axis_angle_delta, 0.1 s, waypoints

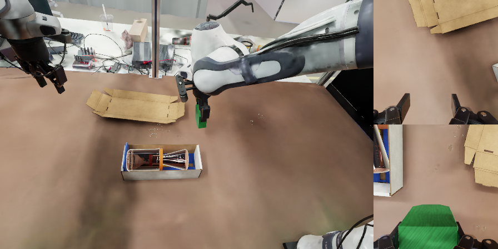R 515 -180 167, -1 -14 -99, 100 8 -2, 73. L 515 341 281, 0 0 -100, -41 -91 0, 64. Camera 3 2 717, 63 -16 -76, -9 -99 13

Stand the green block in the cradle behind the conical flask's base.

right position: -5.4 1.4 1.9; rotation: -0.26 -0.77 -0.58 1.1; gripper: 3.3
left position: 0.0 -0.1 0.0; rotation: -0.38 -0.87 -0.32 0.4; gripper: 6.4
